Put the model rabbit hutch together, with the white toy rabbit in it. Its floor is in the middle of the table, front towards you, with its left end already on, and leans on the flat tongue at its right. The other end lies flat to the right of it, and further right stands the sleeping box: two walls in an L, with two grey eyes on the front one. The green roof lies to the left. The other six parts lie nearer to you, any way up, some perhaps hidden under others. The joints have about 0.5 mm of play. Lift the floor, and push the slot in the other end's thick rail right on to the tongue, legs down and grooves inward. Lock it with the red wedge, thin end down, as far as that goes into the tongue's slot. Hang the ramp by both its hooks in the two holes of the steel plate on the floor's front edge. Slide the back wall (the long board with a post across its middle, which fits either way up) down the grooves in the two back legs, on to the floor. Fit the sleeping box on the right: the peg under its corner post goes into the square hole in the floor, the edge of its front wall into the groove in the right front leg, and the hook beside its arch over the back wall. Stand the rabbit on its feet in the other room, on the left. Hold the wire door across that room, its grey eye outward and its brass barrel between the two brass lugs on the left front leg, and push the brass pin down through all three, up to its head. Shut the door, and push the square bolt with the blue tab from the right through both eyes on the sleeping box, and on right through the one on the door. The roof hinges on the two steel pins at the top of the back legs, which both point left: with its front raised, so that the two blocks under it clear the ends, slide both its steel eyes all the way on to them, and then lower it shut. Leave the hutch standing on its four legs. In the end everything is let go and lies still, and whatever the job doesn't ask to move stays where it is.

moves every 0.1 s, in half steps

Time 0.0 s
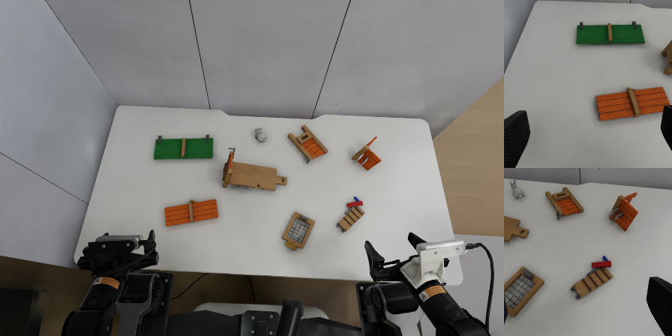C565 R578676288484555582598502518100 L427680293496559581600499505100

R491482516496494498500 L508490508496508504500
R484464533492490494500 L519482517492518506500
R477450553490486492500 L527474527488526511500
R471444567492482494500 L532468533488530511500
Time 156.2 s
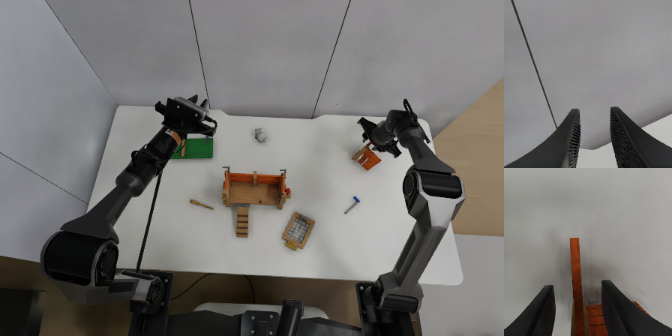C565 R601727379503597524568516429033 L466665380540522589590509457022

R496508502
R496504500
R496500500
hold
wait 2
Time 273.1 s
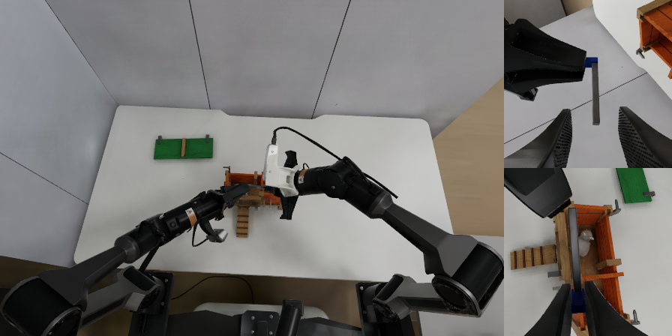C565 R510684324445581522511481597009 L494680323582523553463592516035

R532554500493500482491 L468506546467472484500
R530552501493500482491 L480506537477480489500
R540564496489500479491 L484504539481480489500
R548572494489502475491 L486508539479480489500
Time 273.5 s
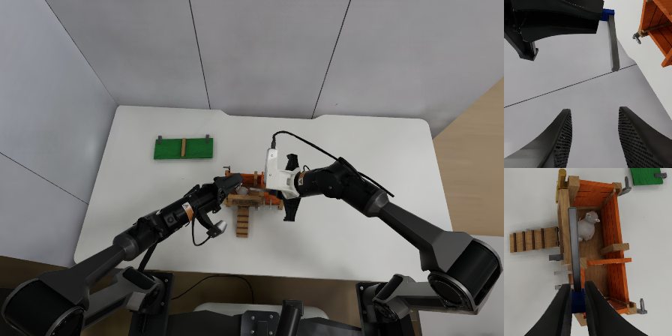C565 R513690323452586519509483598009 L491680329577524559469595502035

R558582493487502473491 L482512543477478487500
R546564494489502479491 L486512533482484491500
R550562494489502479491 L486512533482484491500
R554566489487500477491 L486512535481482489500
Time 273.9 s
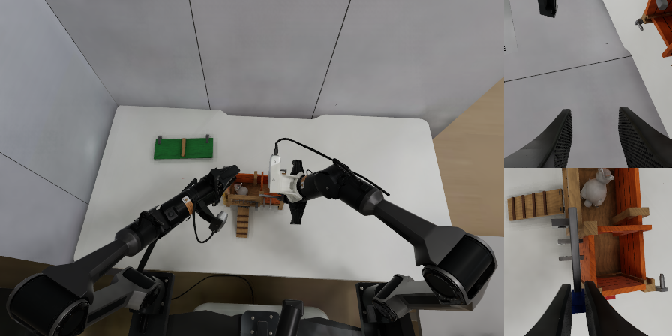C565 R520700322463592515507487599009 L489680334573524564476597491035

R565576487485500471491 L482514541477478487500
R553562487487500477491 L483514531481484489500
R542566492487500477491 L480516537479480487500
R534578498487502477491 L478516543477478483500
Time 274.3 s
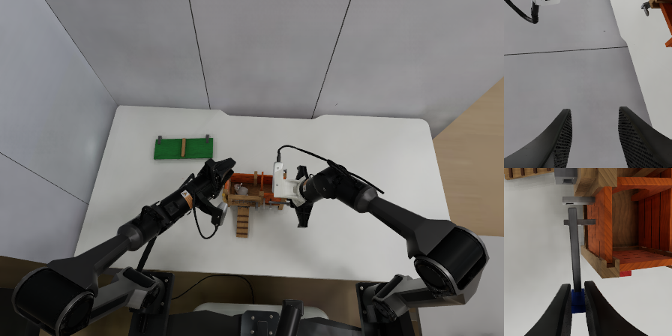C565 R527709321474596508505493600009 L486681339568526569484597479035

R528570499489502480491 L482514539479480487500
R522546499493502486491 L476518543475476483500
R514522501498502494491 L472522549473472481500
R510512504 L467528556469468475500
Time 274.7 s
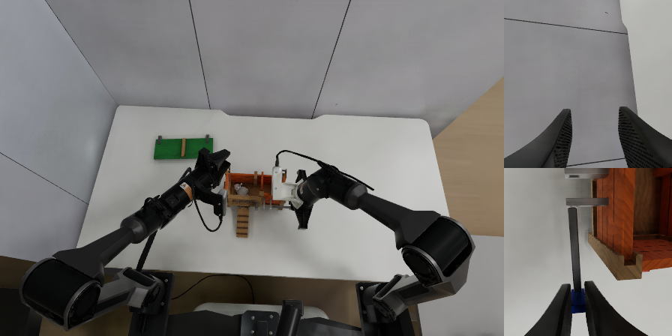C565 R529715320481598504505496600009 L483682347561528574498594467035

R508510502 L465530558469466473500
R508510502 L463532556469466473500
R506510502 L463534556469468473500
R506508502 L461536554469468473500
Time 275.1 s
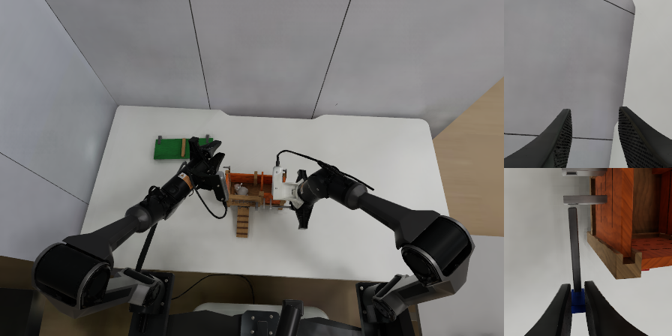C565 R530716321481598505505496600010 L477686356551531580519587454035

R506506500 L460538550469466473500
R504502500 L460542548471466473500
L458544546471466473500
L458544544471466471500
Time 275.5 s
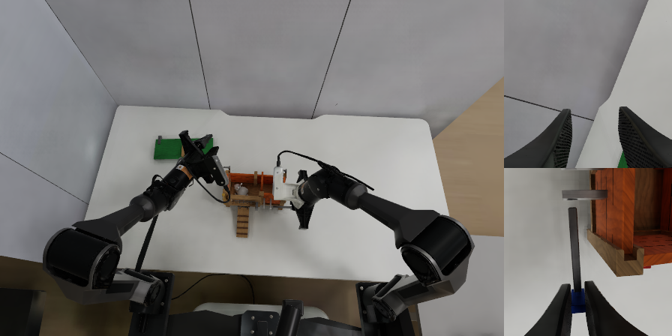C565 R530717321481598505506496600010 L471691363541537584540575447035

L458544542473466471500
L458546540473464471500
L456548540475464471500
L454550536475464471500
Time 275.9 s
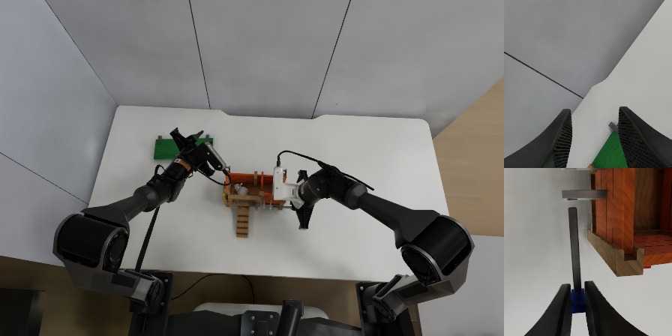C565 R530717321481598505506496600010 L464697370530543585562560449035

L454550534475464471500
L455552532477464471500
L455552530477464471500
L455554526479464471500
